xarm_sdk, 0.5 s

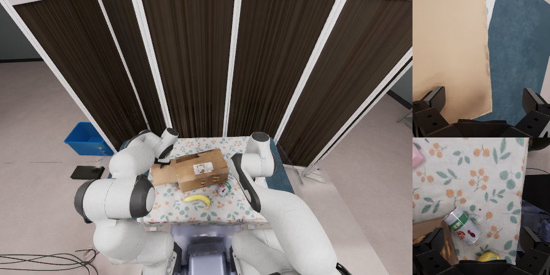R 323 -245 314, -1 0 -100, -100 -2 1, 85. L 460 320 214, -14 50 -86, -19 84 52, 85. Camera -105 -25 1141, 66 0 -76, -2 -100 -2
right.set_servo_cartesian([323.2, -245.3, 313.5, 179.2, -0.2, -88.8])
right.set_gripper_position(849)
left.set_servo_cartesian([459.6, 320.2, 213.7, 149.0, -1.2, -166.4])
left.set_gripper_position(850)

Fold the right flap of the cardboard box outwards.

left.set_servo_cartesian([459.7, 311.1, 204.9, 161.8, -0.3, -166.6])
